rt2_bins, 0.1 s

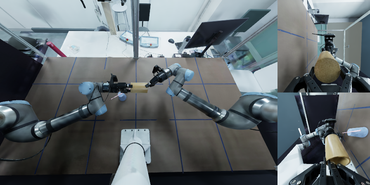R 437 -95 294, -55 83 3, 0 3 -100, 9. L 433 12 260, -3 -100 -4, 0 -4 100, 87. Camera 191 -23 818, 35 -2 -94, -2 -100 1

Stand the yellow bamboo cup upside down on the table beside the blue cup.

0 128 128 128 128 128 128 255 128 128 128 128 128 128 116
